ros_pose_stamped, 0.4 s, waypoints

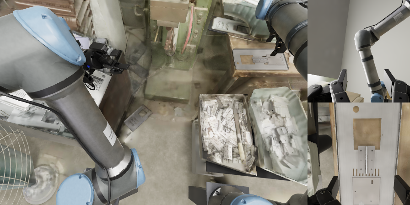R 704 -464 99, -1 0 -100, 100 6 -1, 81. L 415 169 317, -29 -88 38, -12 -36 -93, 57. Camera 72 -2 761, 41 10 -91, 11 -99 -6
right_pose: {position: {x: 0.7038, y: -0.4643, z: 0.0987}, orientation: {x: -0.685, y: -0.729, z: 0.002, w: 0.002}}
right_gripper: {position: 0.0810}
left_pose: {position: {x: 0.4153, y: 0.1687, z: 0.3171}, orientation: {x: -0.087, y: -0.551, z: 0.819, w: 0.133}}
left_gripper: {position: 0.0566}

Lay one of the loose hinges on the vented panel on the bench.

right_pose: {position: {x: 0.6910, y: -0.4776, z: 0.1672}, orientation: {x: -0.685, y: -0.729, z: 0.002, w: 0.002}}
right_gripper: {position: 0.0875}
left_pose: {position: {x: 0.4153, y: 0.1687, z: 0.3171}, orientation: {x: -0.086, y: -0.551, z: 0.819, w: 0.133}}
left_gripper: {position: 0.0564}
